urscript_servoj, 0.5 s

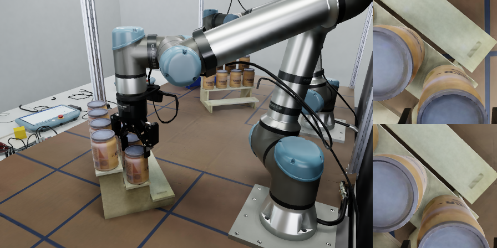R joints 77 -78 97 -109 -90 -189, 577 -376 193, 0 0 -100, 7 100 0, 75. L joints -53 -81 -120 -69 90 129, 400 507 194, 0 0 -100, -100 5 0, 74. Camera -47 1052 593, 43 -80 -41, -88 -47 0
servoj([1.3383, -1.3587, 1.6846, -1.9018, -1.5762, -3.3061]) # right
rq_move(38) # right
servoj([-0.9242, -1.4068, -2.0879, -1.2073, 1.5789, 2.2575]) # left
rq_move(39) # left

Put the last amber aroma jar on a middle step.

servoj([1.3933, -1.4813, 1.6053, -1.6999, -1.5768, -3.2511]) # right
rq_move(14) # right
servoj([-0.9495, -1.2401, -1.9846, -1.4770, 1.5791, 2.2316]) # left
rq_move(12) # left
